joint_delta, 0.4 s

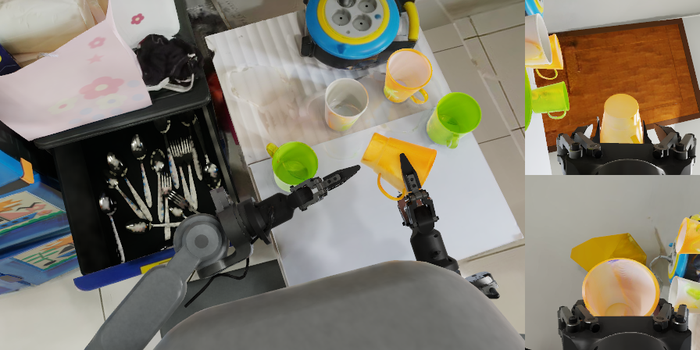R joints 43 -37 -149 128 130 38 -58, 297 -299 201, 98 5 19, 19 -17 -97, 81. L joints 52 -68 22 -102 -98 25 16, 302 -228 191, 18 -96 21, -19 18 97, 89. Camera 105 -20 982, 28 -7 -96, -25 -97 0

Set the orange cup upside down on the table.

R500500500500500500500490 L453449544534485467468500
